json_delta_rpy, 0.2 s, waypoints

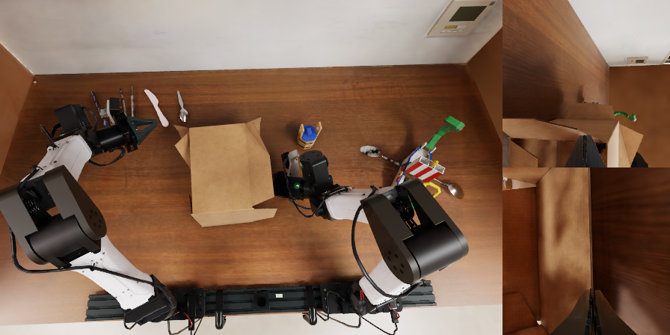R 313 -17 32, 30 78 -55, 4 -59 -81, 3. L 459 285 147, 52 -81 -27, 5 -29 96, 0. Camera 67 31 793, 36 -2 -93, -3 -100 0

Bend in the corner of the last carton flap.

{"right": {"position": {"x": 0.1, "y": -0.1, "z": 0.0}, "grip": 0.00}, "left": {"position": {"x": 3.2, "y": -7.6, "z": 3.9}, "rotation": {"roll": -2.1, "pitch": 1.0, "yaw": -0.8}}}
